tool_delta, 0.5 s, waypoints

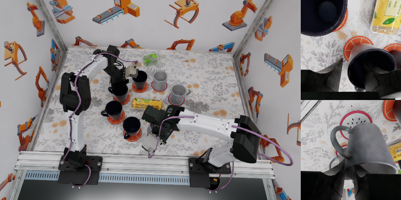R 86 842 309, -11 99 5, -80 -11 60, 12. L -136 879 578, 50 87 -5, 5 -8 -100, 41. Camera 953, 2 87 49, 100 -3 0

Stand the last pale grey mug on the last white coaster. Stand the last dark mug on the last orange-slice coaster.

R497486547522496501488 L519502461510503505501
